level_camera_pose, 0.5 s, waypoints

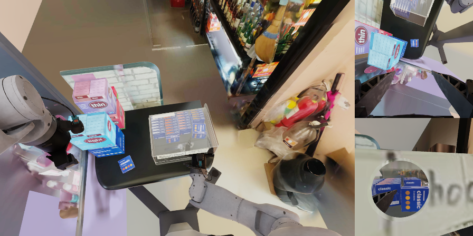R 109 786 319, 10 -6 99, 100 1 -10, 77. L -313 484 156, -9 100 4, 49 8 -87, 82. Camera 868, 0 88 48, 100 0 0
R527696330510494599600501490077 L422621289491600504549508413082

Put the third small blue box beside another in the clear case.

R521697308481499598598500519077 L422621289491600504549508413083
